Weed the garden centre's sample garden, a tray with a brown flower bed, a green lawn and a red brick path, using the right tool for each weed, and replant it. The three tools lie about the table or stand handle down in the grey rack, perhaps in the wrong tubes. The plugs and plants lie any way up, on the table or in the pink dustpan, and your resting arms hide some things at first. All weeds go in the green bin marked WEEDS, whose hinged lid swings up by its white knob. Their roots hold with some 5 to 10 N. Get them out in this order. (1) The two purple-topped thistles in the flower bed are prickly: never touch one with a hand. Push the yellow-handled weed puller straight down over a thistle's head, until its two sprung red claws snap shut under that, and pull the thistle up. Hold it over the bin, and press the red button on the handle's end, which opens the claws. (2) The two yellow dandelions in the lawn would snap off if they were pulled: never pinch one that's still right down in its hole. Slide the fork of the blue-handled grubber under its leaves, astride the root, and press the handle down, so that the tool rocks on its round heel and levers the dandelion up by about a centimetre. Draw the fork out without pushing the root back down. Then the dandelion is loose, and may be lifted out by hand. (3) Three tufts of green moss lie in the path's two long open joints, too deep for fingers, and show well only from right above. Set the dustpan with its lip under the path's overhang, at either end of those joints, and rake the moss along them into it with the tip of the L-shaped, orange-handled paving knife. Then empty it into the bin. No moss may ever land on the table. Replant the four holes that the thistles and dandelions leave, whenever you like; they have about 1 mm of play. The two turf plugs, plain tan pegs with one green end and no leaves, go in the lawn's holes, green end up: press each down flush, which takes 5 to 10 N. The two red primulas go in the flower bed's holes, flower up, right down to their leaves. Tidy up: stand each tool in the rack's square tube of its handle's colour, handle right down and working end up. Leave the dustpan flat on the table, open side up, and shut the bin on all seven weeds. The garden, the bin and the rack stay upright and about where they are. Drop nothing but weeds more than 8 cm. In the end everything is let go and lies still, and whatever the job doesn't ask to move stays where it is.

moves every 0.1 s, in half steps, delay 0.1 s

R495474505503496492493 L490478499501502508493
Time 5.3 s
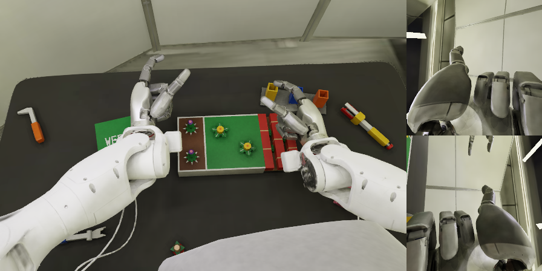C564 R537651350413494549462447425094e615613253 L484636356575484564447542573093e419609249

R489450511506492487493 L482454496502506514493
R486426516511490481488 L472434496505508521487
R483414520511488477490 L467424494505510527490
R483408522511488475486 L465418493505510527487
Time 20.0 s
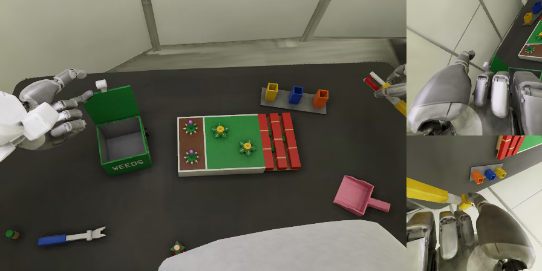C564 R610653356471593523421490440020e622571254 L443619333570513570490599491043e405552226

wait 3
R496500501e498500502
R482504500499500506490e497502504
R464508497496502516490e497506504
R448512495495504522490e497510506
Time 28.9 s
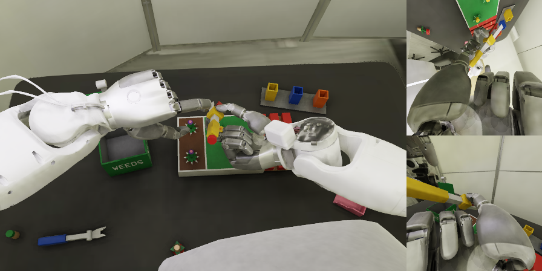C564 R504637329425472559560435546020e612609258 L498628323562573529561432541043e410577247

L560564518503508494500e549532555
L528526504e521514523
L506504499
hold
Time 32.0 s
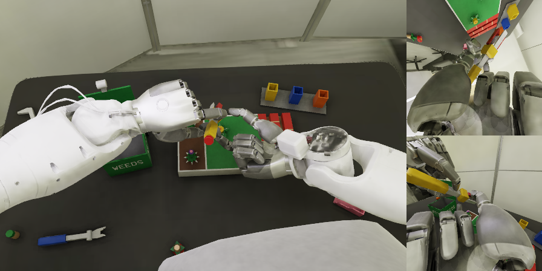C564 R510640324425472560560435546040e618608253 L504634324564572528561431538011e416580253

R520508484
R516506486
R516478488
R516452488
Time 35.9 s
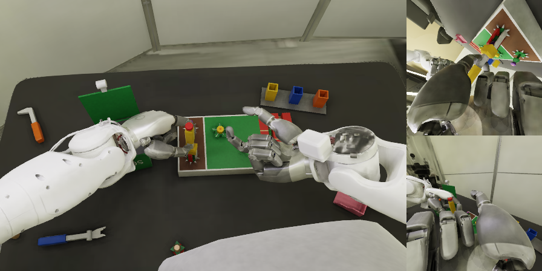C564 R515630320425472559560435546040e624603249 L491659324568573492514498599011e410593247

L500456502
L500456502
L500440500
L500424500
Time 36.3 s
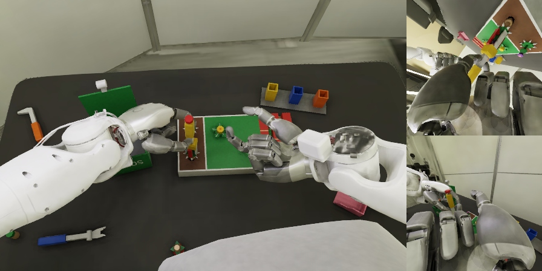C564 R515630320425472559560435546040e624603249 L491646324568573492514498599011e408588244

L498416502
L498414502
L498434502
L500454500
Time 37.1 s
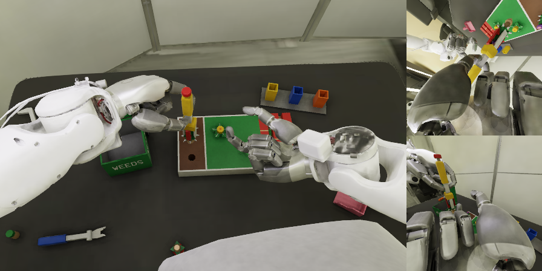C564 R515630320425472559560435546040e624603249 L491628324568573493513497599011e404582239

L475504509504498503492e495498493
L410512527517496510492e483494474
L341520532528498518492e474490454
L308526517527500524492e471490444
L319530498521500525492e475494446
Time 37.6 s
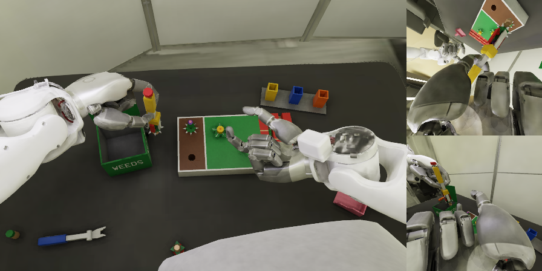C564 R515630320425472559560435546040e624603249 L461633329558581506514483598011e401581233

L380522488512502516492e485498464
L455508492503500506492e494500485
L494500499
hold
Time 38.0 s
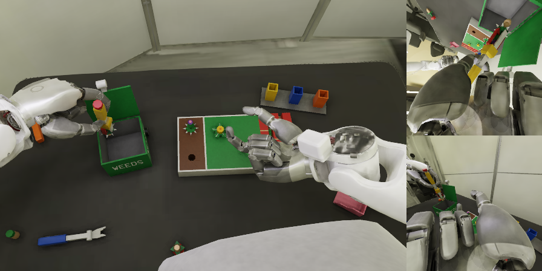C564 R515630320425472559560435546040e624603249 L446635327552585510515479597011e398580228

hold
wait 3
R500498502e500498502
R496498501504498497500e497498504
R490498501509496493500e495500507
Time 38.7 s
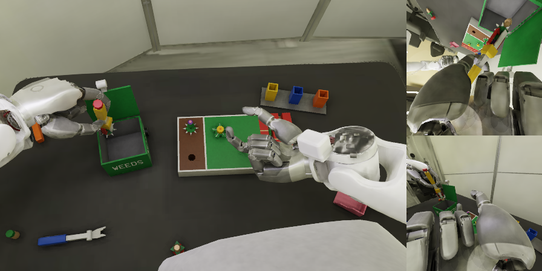C564 R515630320424472559560434545040e624603249 L446635327552585510515479597011e398580228

R484496500513494492500e493500509
R480494499517492490500e488500513
R476494501522490489500e486498516
R472494500526488485500e484498518
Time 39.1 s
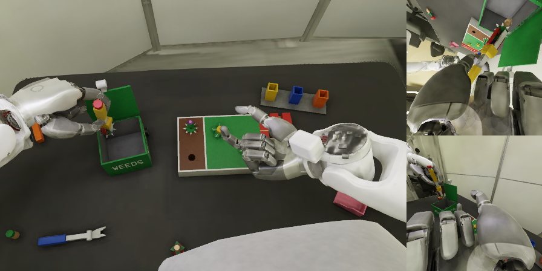C564 R511630320419471551551424539040e622603252 L446635327552585510515479597011e398580228

R468492500530486484500e481498520
R464492499533486482500e479496523
R462490499535486482500e477494525
R460490501537484481500e475492525
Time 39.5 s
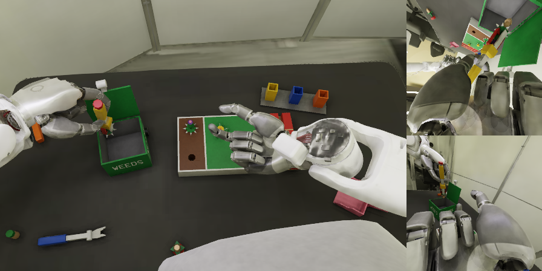C564 R503629320410472535537410523040e617602257 L446635327552585510515479597011e398580228

R458490500541484479500e472492527
R456488500543484477500e470490526
R456488500546484476500e468488526
R454488500548482476500e468486526
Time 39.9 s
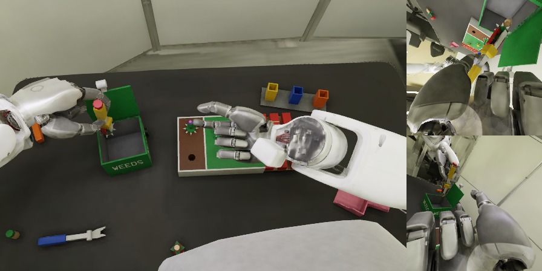C564 R494627320403481515519402495040e611600262 L446635327552585510515479597011e398580228

R453486502550482476500e466486526
R453484502551484476500e464484526
R453484502552484475500e462482525
R453480502552484475500e463480523
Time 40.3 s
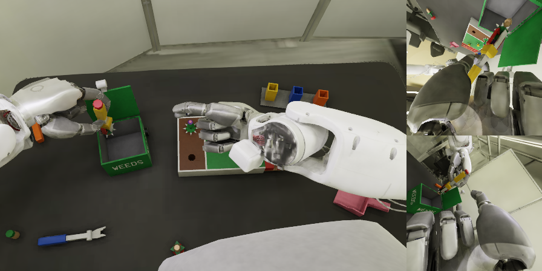C564 R485625321400498498503409459040e603597268 L446635327552585510515479597011e398580228

R453480502553484477500e463480521
R453480502553484477500e461480519
R455476502553484479500e461478517
R456474500553486479500e464478515
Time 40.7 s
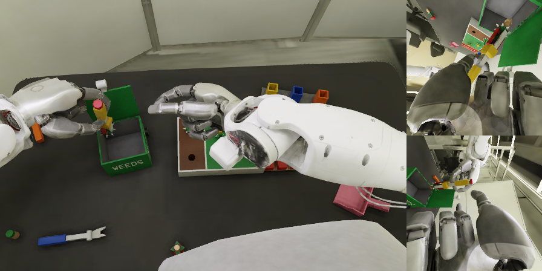C564 R475621323402518489496433426040e595592272 L446635327552585510515479597011e398580228

R456474500553486479500e462478515
R458474500551488480500e464476513
R460474497547488482500e466478510
R460474497546488484500e467480508
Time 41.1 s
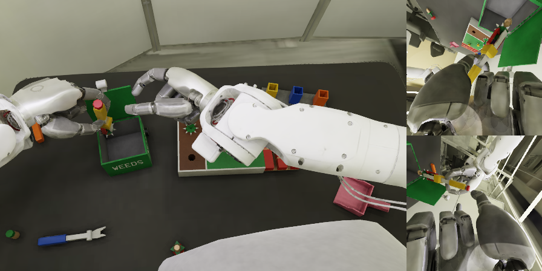C564 R466615323407537491496467406040e588588275 L446635327552585510515479597011e398580228

R464474495544488486500e469480508
R467474494540490487500e473480507
R469476494538492489500e473482505
R472480494534492490500e475484503
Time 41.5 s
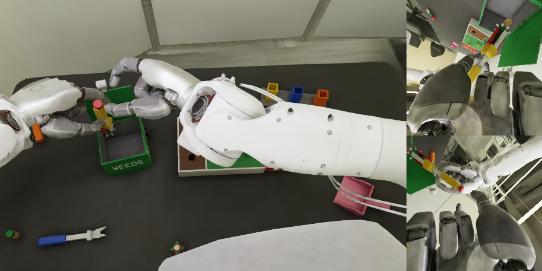C564 R459609323412548498502499400040e581584276 L446635327552585510515479597011e398580228

R476482495530494490500e479486503
R478484495525494491500e484490502
R484486496519496494500e486492500
R488490496513498496500e492492501
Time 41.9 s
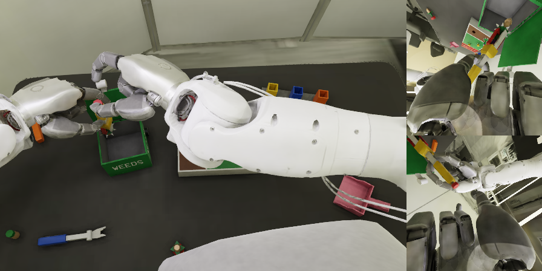C564 R455605322415553503507517402040e578581277 L446635327552585510515479597011e398580228

R494494497508498499500e494496499
Re500498500
hold
hold
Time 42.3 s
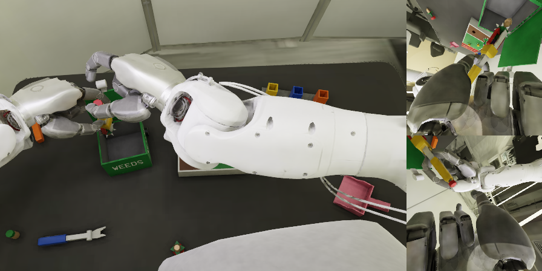C564 R454605322415553504508521402040e577581277 L446635327552585510515479597011e398580228

hold
hold
R500508502500500498484
R497514504500500498484
R496516501502500500478
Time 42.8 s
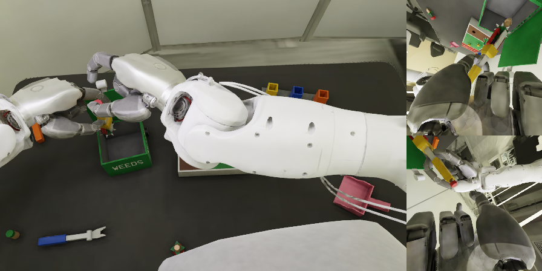C564 R454606322416554505508521402025e576581277 L446635327552585510515479597011e398580228

R498518502502500500485
R496522503500500500487
R495524505500500500493
R495526505
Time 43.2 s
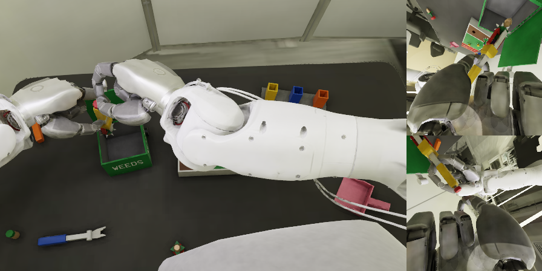C564 R453610323416554505508522403000e575583277 L446635327552585510515479597011e398580228

R493526505
R496518501
R496512501
R496514503
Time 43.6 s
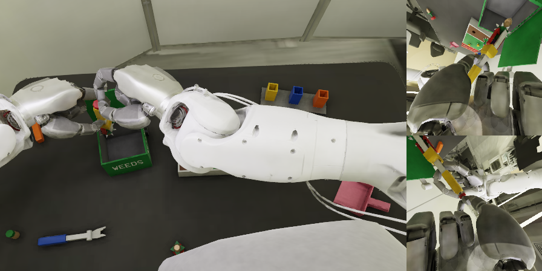C564 R452614324416553505508522403000e573586277 L446635327552585510515479597011e398580228

R498516502
R498518502
R498514502
R500510500 L502496498
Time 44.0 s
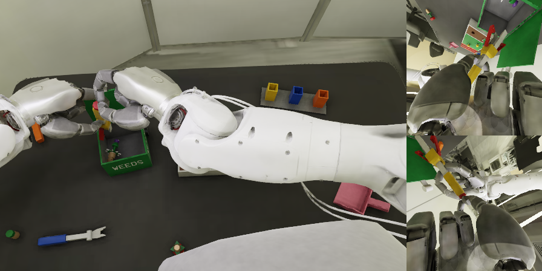C564 R451616324415553505508522403000e572587277 L445636327551585510515480597011e398580227

R502508500 L504496499
R502508500 L504496499
R507482495 L504496501
R512456487 L504496501
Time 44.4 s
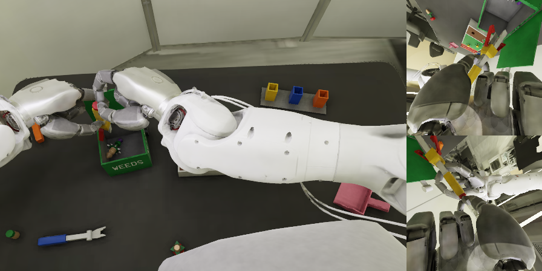C564 R452615324415553505508522403000e574585277 L446636327552585510515480597011e398580227

R516438486
R516430486
R513442490
R511458493e513464496
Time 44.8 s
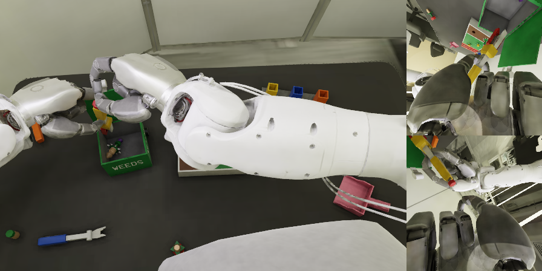C564 R455600320416553505508522403000e578578276 L446635327552585510515479597011e398580228

R506480497e504474497
R502494500
hold
hold
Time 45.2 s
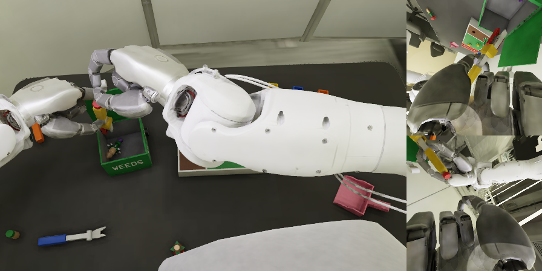C564 R455599320416554505508522403000e579575276 L446635327552585510515479597011e399581229

hold
L535518496501508506492e504506513
L615550485510526519492e515524536
L669566472517536524492e524542550
L639546472516528516492e521538537
L558518487507512505492e508518515
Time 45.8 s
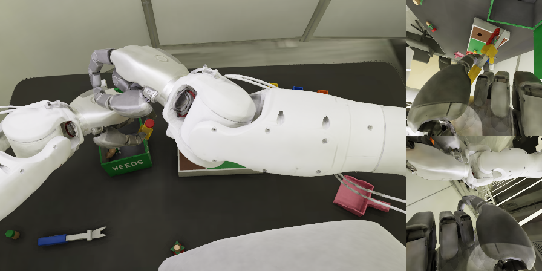C564 R455599320416554505508522403000e579575276 L475645323542590509538473588010e402586235

L508502499
hold
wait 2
L505500505498496498492e501500504
L516498518495490489492e508502515
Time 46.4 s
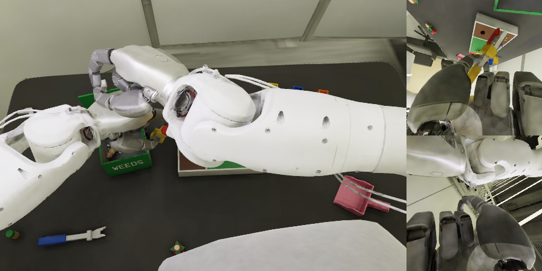C564 R455599320416554505508522403000e579575276 L475645323542590509537473589010e403587237

L530496536490480481492e516506528
L538496551485472476492e525508538
L541500556479468473492e530508544
L541504558477466473492e534508545
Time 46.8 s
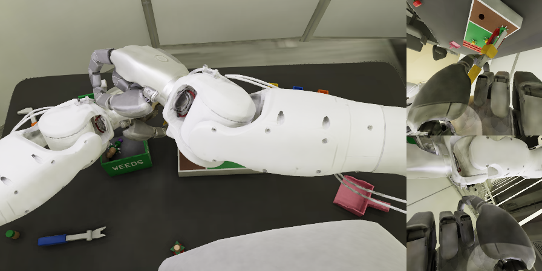C564 R455599320416554505508522403000e579575276 L484645335558581509511481598010e408589244

L537508555477466475492e535508543
L530510548479470479492e534508537
L524510535482478484492e527506528
L516508520489486491492e516504516
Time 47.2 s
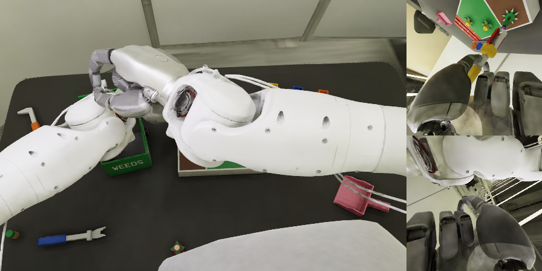C564 R455599320416554505508522403000e579575276 L489646343567574511490495599010e413590250

L505504507496494497492e505502505
hold
hold
hold
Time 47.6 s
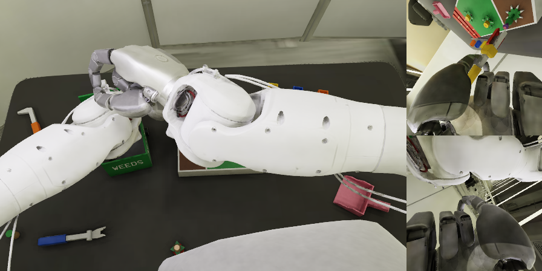C564 R455598320416554505508522403000e579575276 L489647344567573511487496599010e415591252

hold
R500488500 L500508502
R500476500 L500514502500500498492
R500472500 L502514502
R500484500 L502508500
R500484500 L502510498
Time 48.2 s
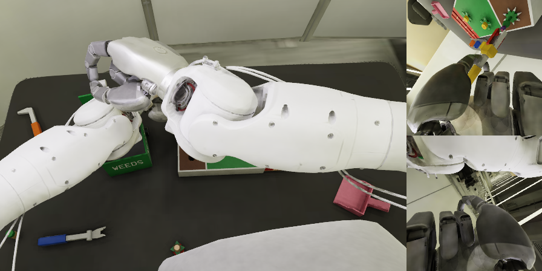C564 R455594320416554505508522403000e579572276 L490650345568572512487496599010e416592253

R500478500e499472496 L502516500
R500472500e497466494 L502518500500500498492
R498480500 L500510500
R498484500 L500510498
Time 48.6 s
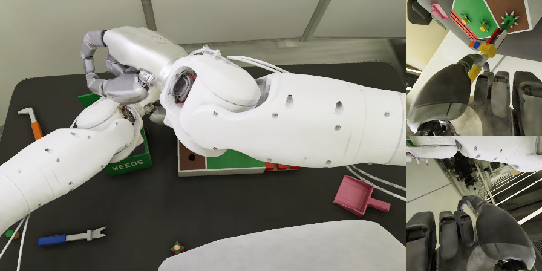C564 R455589320416553505508522403000e579568275 L490653345569572512487497599010e417593253

R500478498 L502514498
R500472498 L502518500
R500482500 L500512500
R500482500e497476494 L500514498
